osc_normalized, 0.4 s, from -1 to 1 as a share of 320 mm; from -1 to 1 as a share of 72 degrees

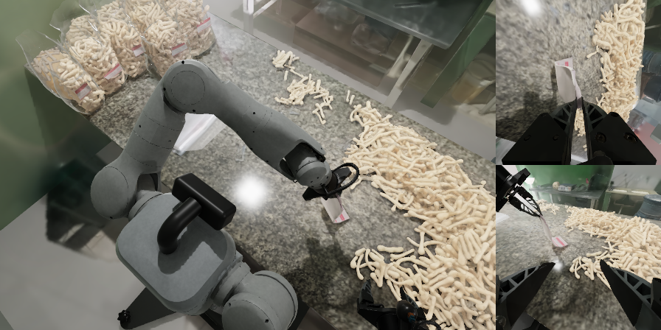R 251 -404 222, 74 31 -59, 37 -93 -1, 82. L 406 -178 191, 34 -39 -85, 77 -40 49, 9. Camera -32 -202 1025, 37 32 -88, 63 -77 -1

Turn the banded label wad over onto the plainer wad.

[0.000, 0.000, 0.000, 0.000, 0.000, 0.000, -1.00, 0.063, 0.030, 0.178, -0.024, -0.067, 0.122, 1.00]
